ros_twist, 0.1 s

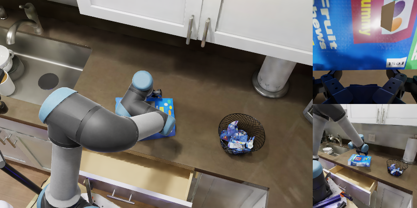R 588 179 40, 29 17 -94, -51 86 0, 85. Camera -84 -296 1371, 43 27 -86, 53 -85 0

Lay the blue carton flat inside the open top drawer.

twist: {linear: {x: -0.041, y: -0.024, z: -0.004}, angular: {x: 0.00, y: 0.00, z: 0.00}}
gripper: {position: 0.085}
